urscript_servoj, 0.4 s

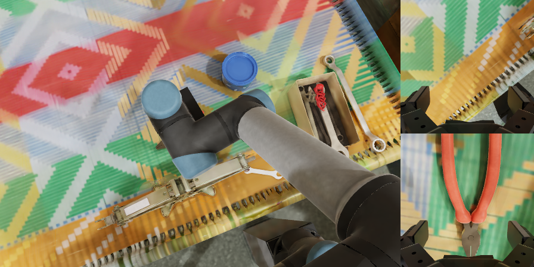R joints -172 -78 125 -138 -90 90, 433 -99 52, 1 1 -100, -99 -14 -1, 85. L joints -203 -117 116 -89 -91 19, 326 302 305, -1 -1 -100, -67 -74 2, 85. Camera 211 -94 888, 23 -9 -97, -37 -93 0
servoj([-2.9937, -1.3549, 2.1828, -2.4063, -1.5689, 1.5764]) # right
rq_move(0) # right
servoj([-3.5472, -2.0349, 2.0277, -1.5545, -1.5876, 0.3281]) # left
rq_move(0) # left

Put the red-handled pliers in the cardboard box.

servoj([-2.9927, -1.3510, 2.1883, -2.4073, -1.5682, 1.5767]) # right
